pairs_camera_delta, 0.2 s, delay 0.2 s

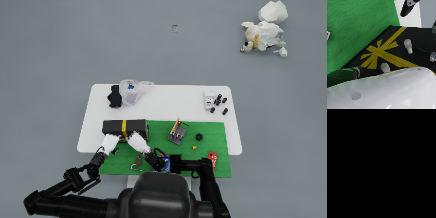R -195 197 1123, -54 13 83, -69 -63 -35, 59, tips -57 103 188, -61 181 203, -63 120 151, -83 124 141, -103 129 132. L -273 214 1103, 38 26 89, 23 -96 18, 59, tips 35 102 188, 37 193 197, 43 126 147, 64 131 139, 85 135 132. Camera 1286, 1 -47 -88

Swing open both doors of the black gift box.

R: position x=+0 y=+8 z=+30 rotation rx=-0.2 ry=+0.2 rz=-0.2 grip=+6 thumb thumb_x=+0 thumb_y=+1 thumb_z=+0 index index_x=+0 index_y=-1 index_z=+0 | L: position x=+0 y=+5 z=+29 rotation rx=-0.3 ry=+0.2 rz=-0.1 grip=+5 thumb thumb_x=+0 thumb_y=+1 thumb_z=+0 index index_x=+0 index_y=-1 index_z=+0 middle middle_x=+0 middle_y=+0 middle_z=+0
